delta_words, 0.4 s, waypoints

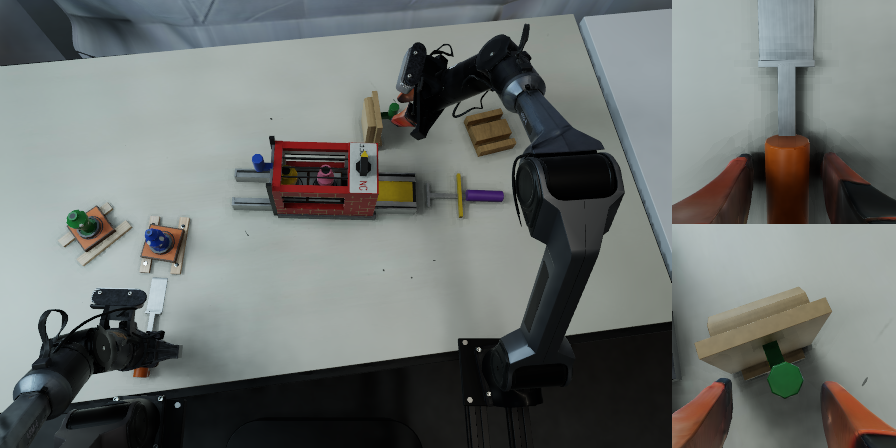R 139 766 496, -55 82 17, 30 0 96, 43. L -306 851 75, 1 99 12, 100 -1 -5, 35. Camera 869, 2 94 33, 100 -2 0

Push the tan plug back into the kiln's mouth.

R left 12 down 18 away 6 tipaway 0 open 1 L left 1 up 43 tipaway 5 tipleft 1 open 1
